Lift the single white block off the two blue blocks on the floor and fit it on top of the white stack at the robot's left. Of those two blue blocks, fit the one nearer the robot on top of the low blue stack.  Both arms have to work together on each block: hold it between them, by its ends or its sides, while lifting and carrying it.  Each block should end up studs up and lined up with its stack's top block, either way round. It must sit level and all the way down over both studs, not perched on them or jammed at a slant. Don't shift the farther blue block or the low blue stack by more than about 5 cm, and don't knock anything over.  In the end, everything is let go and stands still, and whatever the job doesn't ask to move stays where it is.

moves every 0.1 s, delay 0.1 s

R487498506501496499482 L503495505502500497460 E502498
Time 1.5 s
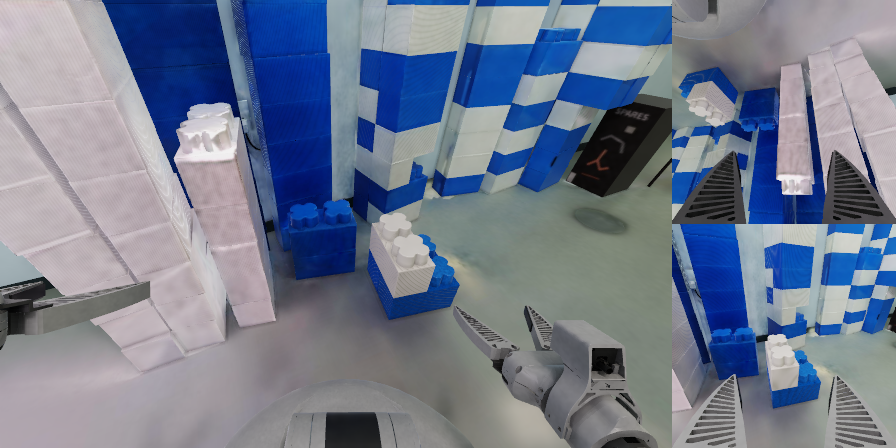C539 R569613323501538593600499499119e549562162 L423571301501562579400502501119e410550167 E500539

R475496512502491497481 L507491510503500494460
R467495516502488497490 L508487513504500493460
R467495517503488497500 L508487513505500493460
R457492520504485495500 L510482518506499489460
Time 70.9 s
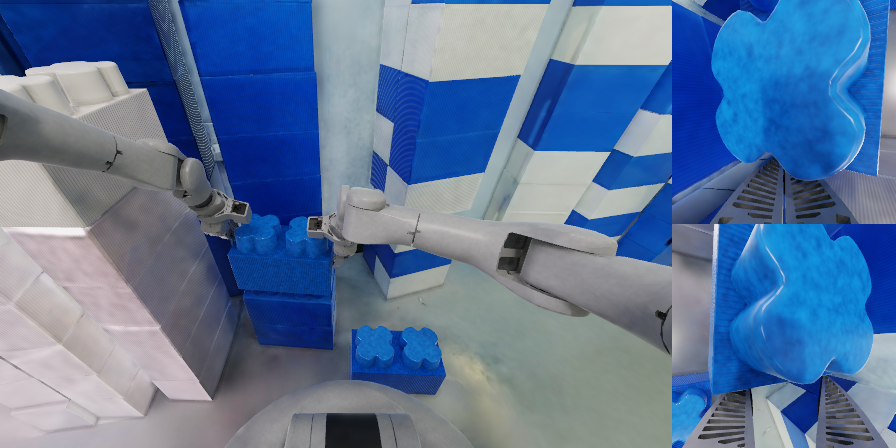C538 R497650400488584553508448585091e566577302 L418645410500588547491547412000e413512307 E500539

R491509501 L508517497
R491509501 L508517497
R491508501 L509517497
R492507501 L509516498
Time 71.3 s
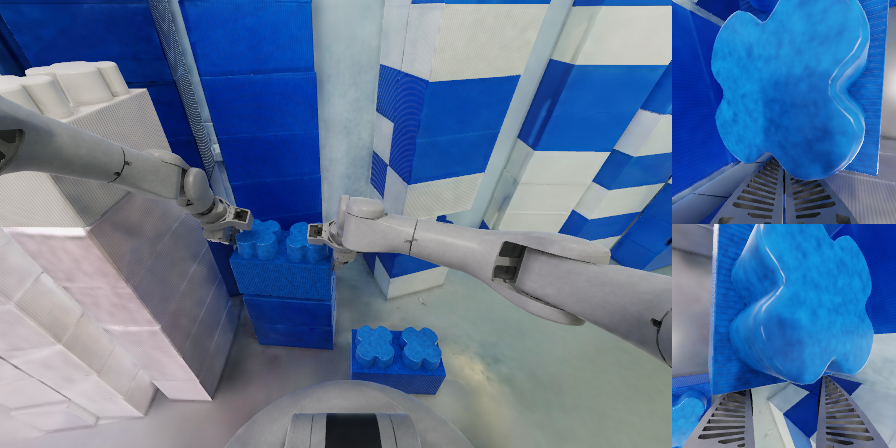C538 R497656400488584553508448585091e565580300 L418651410500588547491547412000e414515308 E500539

R492506501 L508515498
R491506502 L508514497
R491502502 L508509497
R491498501 L509505497
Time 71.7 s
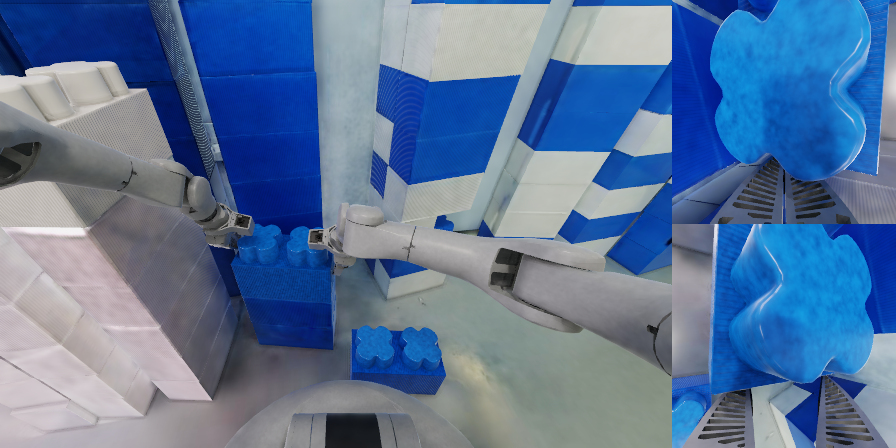C538 R497660401488584553508448585091e564581299 L418655410500588547491547412000e415518309 E500539

R491497500 L509504496
R491497500 L509504497
R491497500 L509504497
R491497500 L509504496
R491497500 L509504496
R491497500 L509504496
R491497500 L509504496
R491497500 L509504496
R491497500 L509504496
R491497500 L509504496
R491497500 L509504496
R496497499 L505504496500501500500
R501497499 L502504497
R506496499 L499503497499501501500
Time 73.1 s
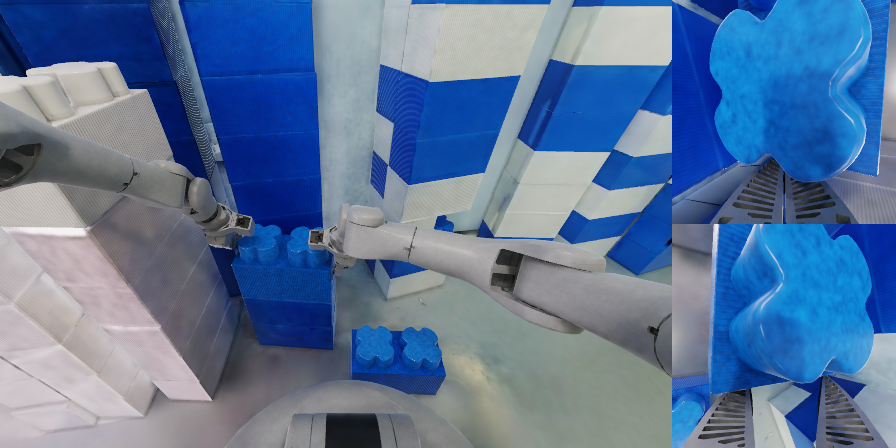C538 R497660401488584553508447585091e565581299 L419655411500588548490547412000e415519309 E500539

R510496499 L494502497499500502500
R510486498 L494490497
R508476498 L495478497
R507462501 L495465498
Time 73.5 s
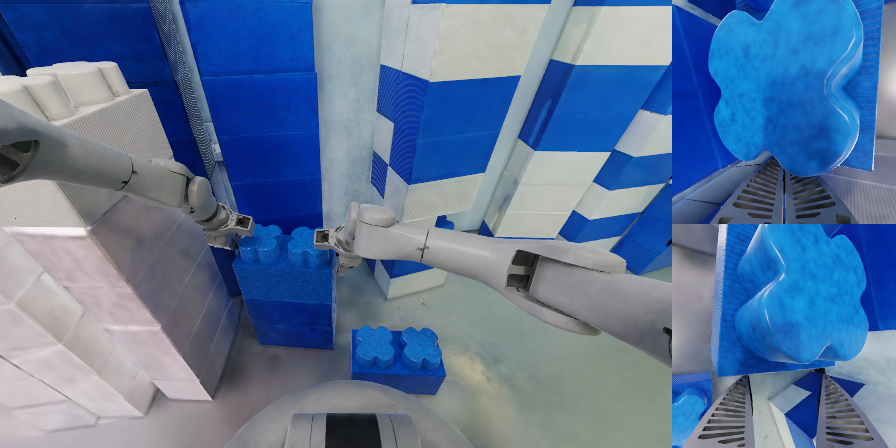C538 R500657399486584553507448585091e570581299 L419653409500588547490546412000e415516308 E500539

R507456501 L495459498
R507453500 L496455498
R507453499 L496455498
R518461492 L507462491
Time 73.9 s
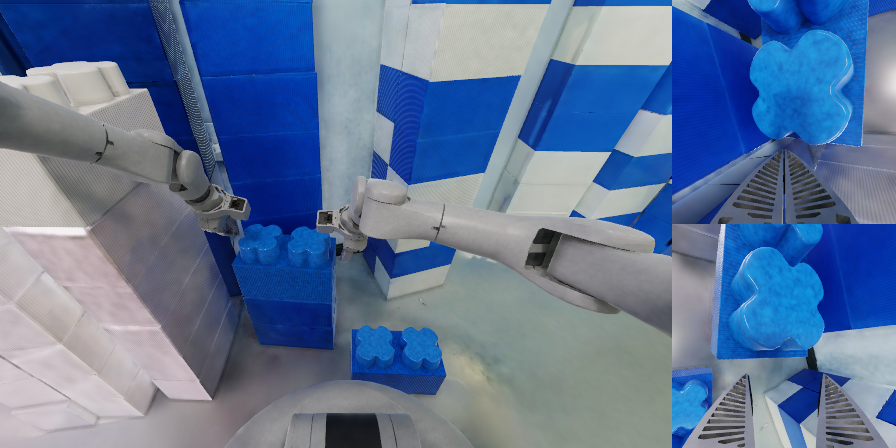C538 R502641398486584553507448585091e576574302 L419638408500589546489546412000e412506304 E500539

R527468486 L519470485
R534480481 L526481479
R534486481 L527487479
R528492485 L521493483
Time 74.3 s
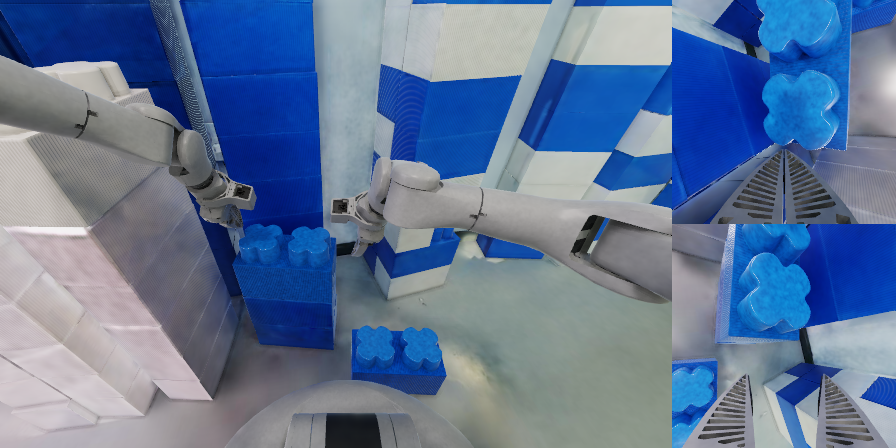C538 R512630392486583554507447584091e586569302 L427628402499588547489546412000e410497299 E500539

R521496488 L516495488
R511498493 L507497494
R504500496 L501499498
R500500498
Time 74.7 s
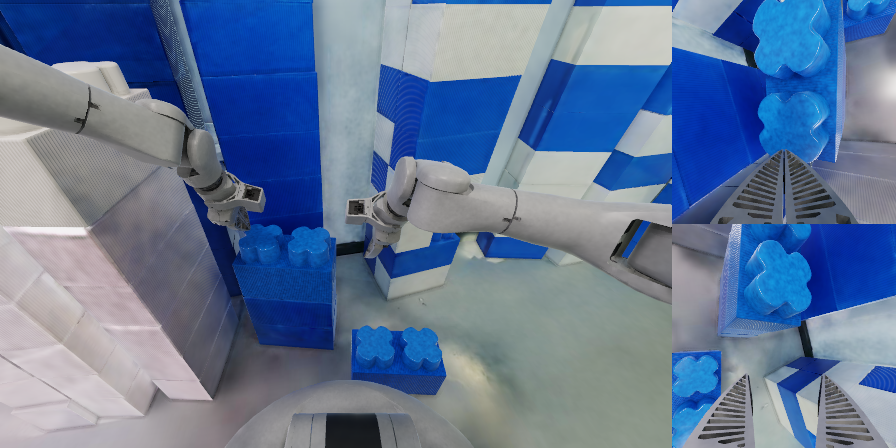C538 R519629389486583554507447584091e593568299 L433626398499588547489546412000e411494298 E500539

hold
hold
hold
hold
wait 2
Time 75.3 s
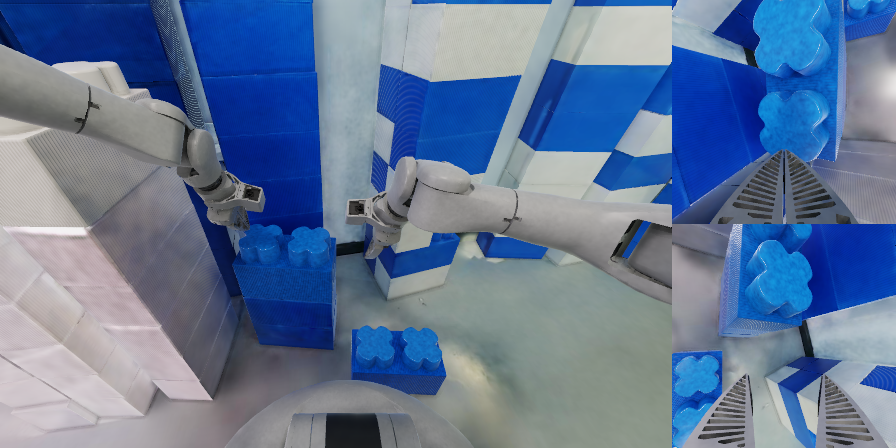C538 R519629388486583553507447584091e593568299 L432626398499588547490546412000e411494298 E500539

hold
hold
hold
hold
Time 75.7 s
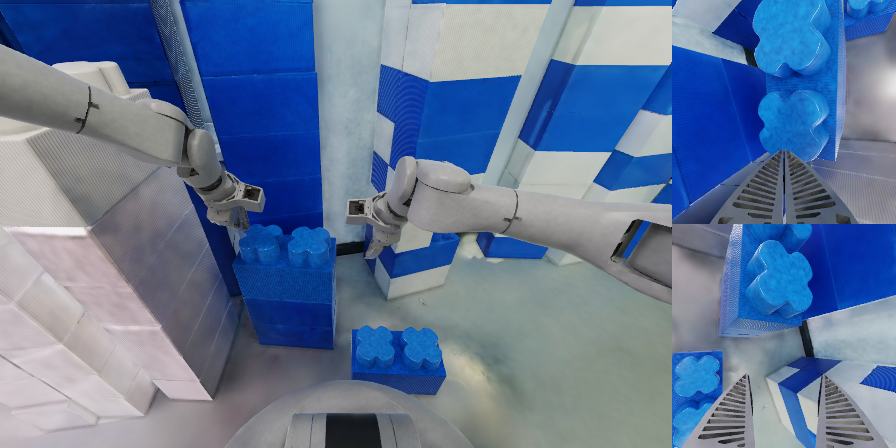C538 R519629388486583553507447585091e593568299 L432626398499588547490546412000e411494298 E500539

hold
hold
hold
hold
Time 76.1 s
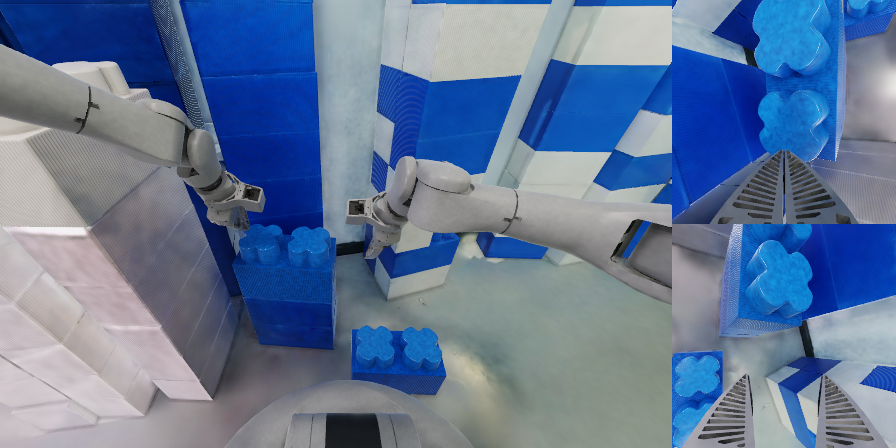C538 R519629388486583553507447585091e593568299 L432626398499588547490546412000e411494298 E500539

done
